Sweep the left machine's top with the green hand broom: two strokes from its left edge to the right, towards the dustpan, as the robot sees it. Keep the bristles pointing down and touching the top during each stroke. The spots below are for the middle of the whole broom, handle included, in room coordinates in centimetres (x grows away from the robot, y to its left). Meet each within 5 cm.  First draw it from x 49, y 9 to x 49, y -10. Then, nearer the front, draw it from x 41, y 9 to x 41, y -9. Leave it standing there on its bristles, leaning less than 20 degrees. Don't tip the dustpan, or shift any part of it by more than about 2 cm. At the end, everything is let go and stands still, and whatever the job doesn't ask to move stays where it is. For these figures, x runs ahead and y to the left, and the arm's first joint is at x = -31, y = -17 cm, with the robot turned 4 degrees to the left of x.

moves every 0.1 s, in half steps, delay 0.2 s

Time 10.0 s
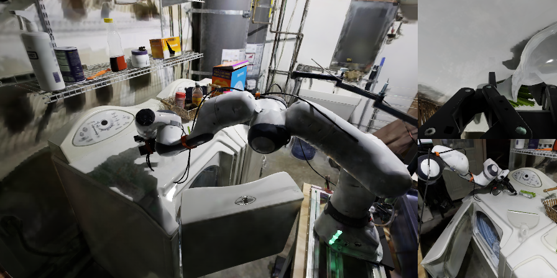C531 R431645482482571568409513462045e552571399

hold
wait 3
R499502497498500499460
R499502497498500499460
R498502499498500499460
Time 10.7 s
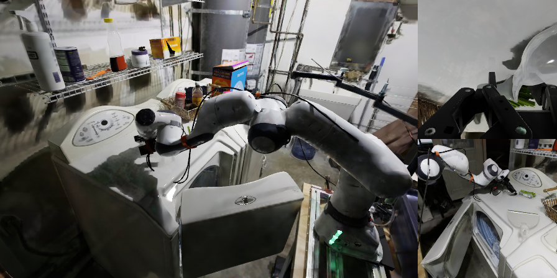C531 R431645482482571568409513462043e552571399

R500500500498500499469
R501500503500500500479
R501500503500500500489
R501500503500500500490
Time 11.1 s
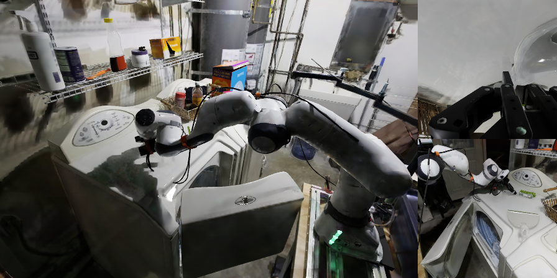C531 R431645481482572567409513461010e552571398

R501500503500500500491
R500482500502498497491
R501466498504496493491
R501452489508488482491
R502444480514482471491
R502440467518478464491
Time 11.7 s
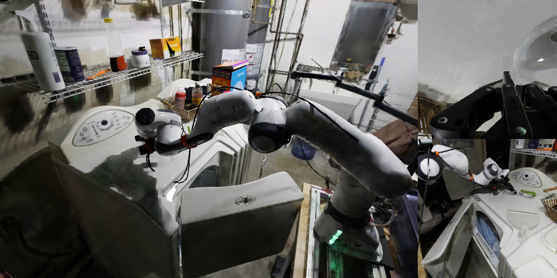C531 R431642481482571568410515460010e552570398

R499442456521476459491
R500448447524474458491
R500450443524474456491
R503456437524472456491
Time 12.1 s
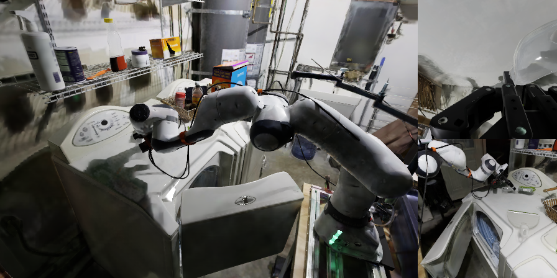C531 R430635477485569571418532452010e552567395

R505458434525472455491
R507462430525474455491
R508462429525474455491
R510466425525474455491
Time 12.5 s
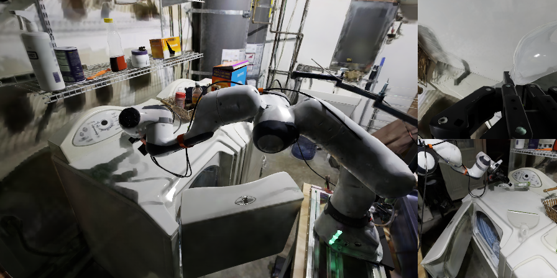C531 R429629466488563577437555445010e552564388

R508468424527474456491
R509472423527474456491
R509474423526474457491
R509478423526474457491
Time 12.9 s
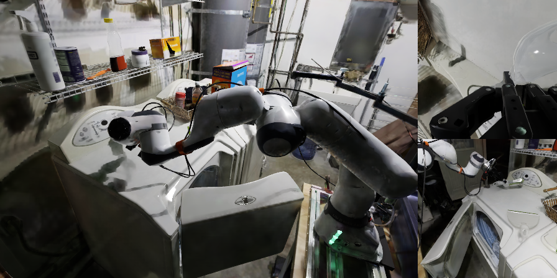C531 R428626455489557581456571445010e552562382

R509480423526474457491
R508482424527472456491
R507486426527472456491
R507490430526474457491
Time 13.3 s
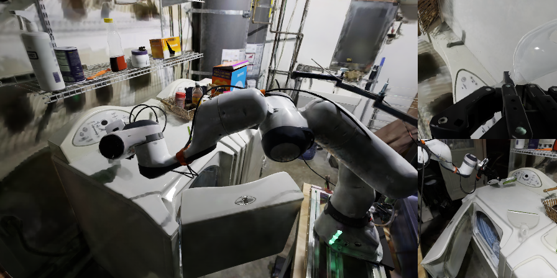C531 R428625440488549586483585449010e552561374

R506492432526474457491
R505494438528474458491
R505498443528474458491
R503502449528474458491
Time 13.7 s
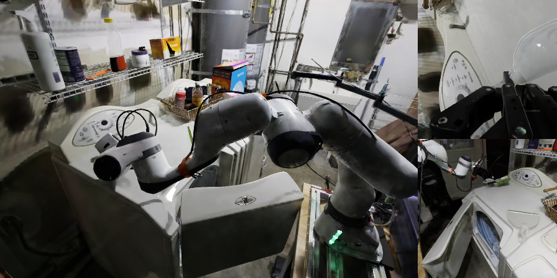C531 R427625428484542589509591459010e552560367

R502506455527474460491
R502508464527474460491
R502512471526474462491
R501516482521480471491
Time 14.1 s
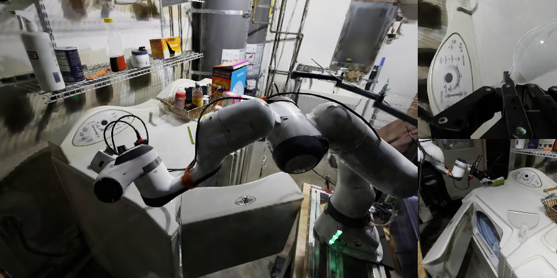C531 R428628419480536591534590472010e553560363

R498520487516484479491
R496514495511490488491
R491514500510492494491
R487514502508494498491
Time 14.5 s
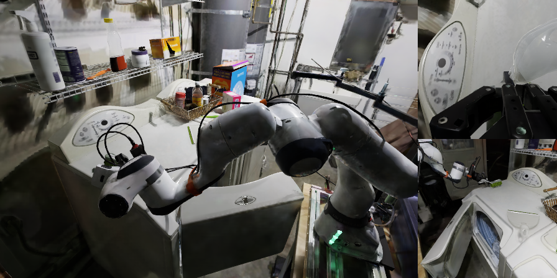C531 R429632416477532592548586481010e553560361

R487516502506494501491
R486514501506496501491
R486514501505496503491
R484518500503496504491
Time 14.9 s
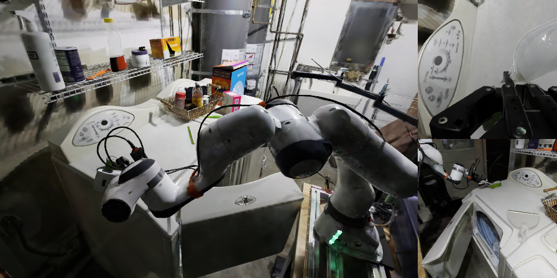C531 R429634417477531592550585483010e553561360

R484520500
R484520500
R484518500
R484518500
R484518500
R485518498
R488514498
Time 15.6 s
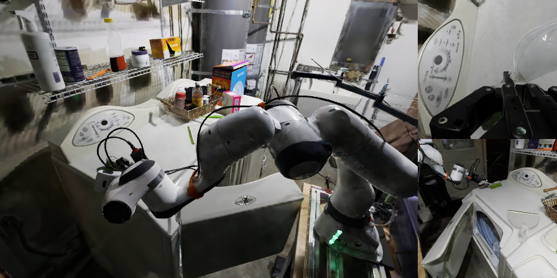C531 R429634417477531592549585484010e553562360

R490512497
R492512498
R495512497
R495512497
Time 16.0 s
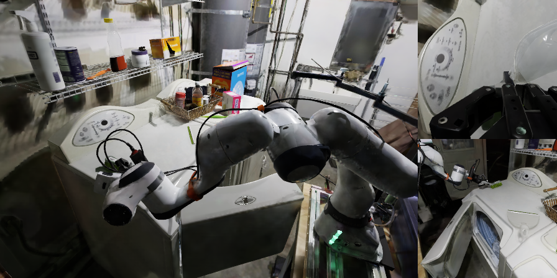C531 R428635417476529593549586486010e553563360

R497512498
R497512496
R501508503
R503502506
R507502516
R515502522
R522502531
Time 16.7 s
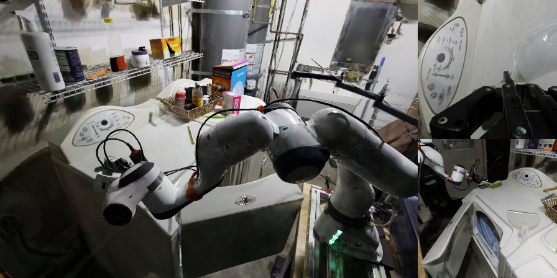C531 R427635417475529592549586486010e552564360

R528502536
R535502540
R539502540
R543502542
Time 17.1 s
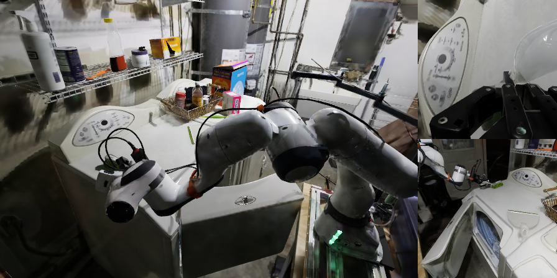C531 R428635421474528593548587488010e553563360

R545502542
R547502543
R548502541495502497491
R548502541
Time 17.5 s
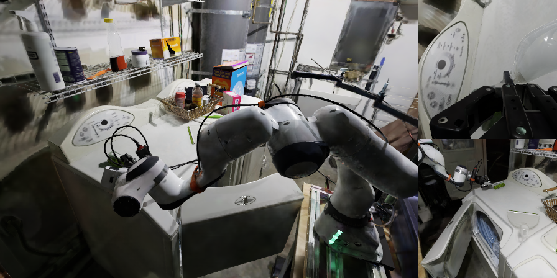C531 R430635426474527593548587488010e553561362

R548502541
R550502542495502497490
R549502544494502499490
R551502545494502499490
